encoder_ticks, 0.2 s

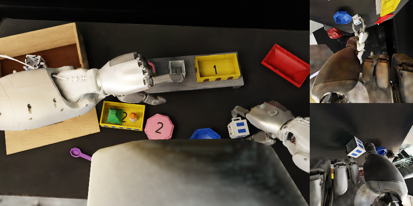R joints 118 -63 -65 113 -98 -16 -12, 342 -213 39, -3 17 -98, -98 -19 -1, 65, tips -63 -52 202, -61 -129 203, -28 -75 100, -8 -78 93, 10 -86 82. L joints 102 -47 -40 98 -98 -58 21, 393 16 210, 15 -79 -59, 44 -49 76, 65, tips -55 59 198, -54 136 199, -26 77 97, -6 79 93, 13 86 84. Camera 175 37 783, 30 2 -96, 6 -100 0
3385,1333,1308,3335,931,1862,1917,65,-63,-52,202,-61,-129,203,-28,-75,100,-8,-78,93,10,-86,82,3214,1515,1591,3164,933,1390,2289,65,-55,59,198,-54,136,199,-26,77,97,-6,79,93,13,86,84

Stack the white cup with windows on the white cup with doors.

3383,1334,1309,3335,931,1860,1916,27,-58,-63,202,-55,-118,202,-28,-75,100,-8,-78,93,10,-86,82,3214,1515,1591,3164,933,1390,2289,68,-55,60,198,-54,136,199,-26,77,97,-6,79,93,13,86,84
